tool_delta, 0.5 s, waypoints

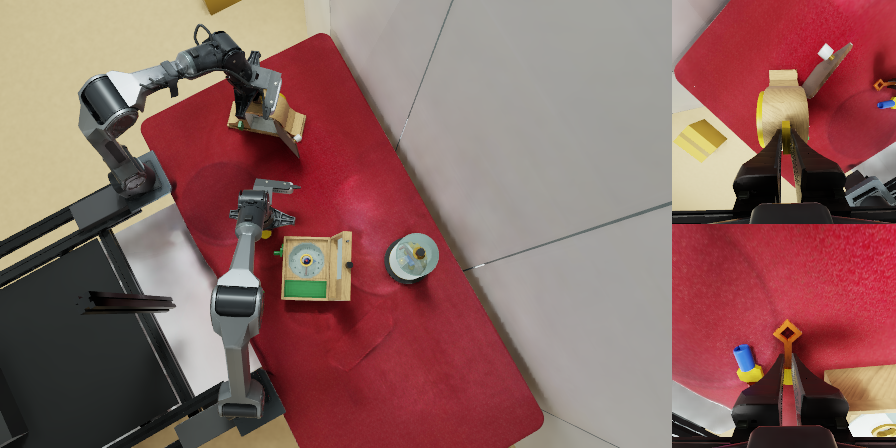R -186 1371 225, -1 100 -3, 99 1 -12, 8. L -194 1226 514, 17 99 -3, -20 1 -98, 9. Camera 1397, 0 99 16, 100 0 0

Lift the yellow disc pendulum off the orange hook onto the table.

R499502512499495499492 L500503500499500500491
